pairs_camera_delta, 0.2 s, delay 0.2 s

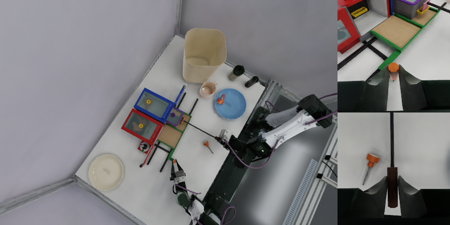R 289 155 895, -66 -24 71, 48 -86 16, 18. L 32 277 888, -23 -92 32, 97 -23 4, 16. Camera 986, 0 -18 -98

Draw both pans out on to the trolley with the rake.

R: position x=+12 y=+5 z=-3 rotation rx=+0.5 ry=+0.0 rz=-0.1 grip=-18 | L: position x=+0 y=+1 z=+4 rotation rx=-0.9 ry=+0.6 rz=-0.3 grip=-7
